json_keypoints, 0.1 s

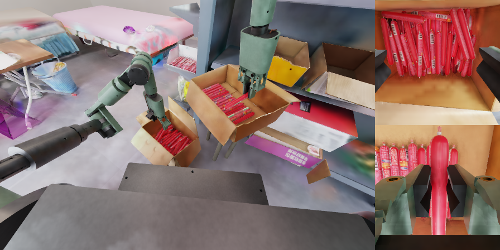R 508 -185 582, 6 -24 -97, -85 -52 8, 14. L 512 186 345, -1 1 -100, 61 80 0, 75. Base. Head 5 52. Camera 108 5 876, 61 6 -79, 9 -100 0
{"right": {"points": [500.9, -155.9, 698.4, 521.8, -176.3, 580.8, 493.4, -193.9, 583.6]}, "left": {"points": [512.8, 185.6, 465.3, 540.8, 224.1, 345.4, 483.4, 148.7, 345.2]}, "base": [0.0, 0.0, 0.000], "head": [0.087, 0.906]}

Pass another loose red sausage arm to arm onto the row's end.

{"right": {"points": [477.3, -166.2, 671.8, 486.9, -197.8, 556.0, 469.7, -207.5, 558.9]}, "left": {"points": [512.5, 185.7, 465.3, 541.0, 224.3, 345.5, 483.2, 148.4, 345.2]}, "head": [0.085, 0.904]}
